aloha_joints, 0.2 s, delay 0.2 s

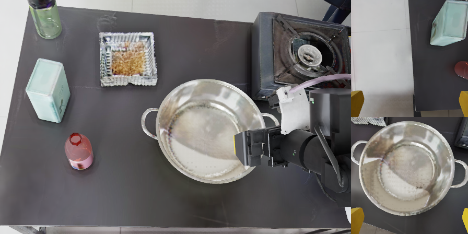R joints 8 60 70 -66 -7 -1, 248 -244 252, 53 19 -83, 23 -97 -8, 94. L joints 2 83 97 -80 4 7, 307 303 285, 41 -4 -91, -10 -100 0, 94. Camera 8 24 861, 41 -15 -90, -5 -99 14
[0.041, 1.442, 1.693, -1.400, 0.063, 0.130, 1.00, 0.135, 1.049, 1.216, -1.149, -0.114, -0.025, 1.00]

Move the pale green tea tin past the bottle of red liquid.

[-0.032, 1.526, 1.708, -1.368, 0.033, 0.066, 1.00, 0.384, 0.929, 1.016, -0.947, -0.029, 0.139, 1.00]
